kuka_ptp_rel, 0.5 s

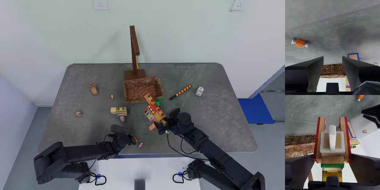R joints 28 56 33 -12 -15 6, 254 -117 168, 56 64 -52, -59 75 29, 63. L joints -60 78 25 6 -29 -28, 229 78 42, 70 -26 -67, 34 94 0, 34. Camera -92 -8 955, 56 -2 -83, -3 -100 1

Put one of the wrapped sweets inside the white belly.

R: GRIP(21.8)
L: PTP_REL {A1 -8.92, A2 -0.11, A3 -0.58, A4 0.66, A5 -0.12, A6 0.41}
L: GRIP(33.1)
